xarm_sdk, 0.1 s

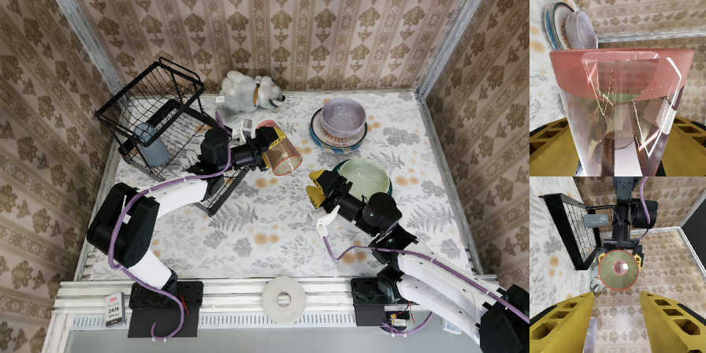R 226 -95 233, 64 77 -1, 6 -4 100, 56. L 344 -16 233, 37 -92 -11, 4 -11 99, 75. Camera -162 8 948, 50 2 -87, -1 -100 -3
right.set_servo_cartesian([226.1, -94.8, 232.6, 90.4, -4.1, 139.9])
right.set_gripper_position(492)
left.set_servo_cartesian([343.9, -15.5, 232.8, 96.6, -0.4, 21.8])
left.set_gripper_position(657)

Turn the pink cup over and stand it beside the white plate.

right.set_servo_cartesian([225.8, -94.8, 225.6, 91.5, -3.2, 139.3])
right.set_gripper_position(496)
left.set_servo_cartesian([327.3, -28.3, 253.4, 91.3, 0.4, 15.9])
left.set_gripper_position(480)
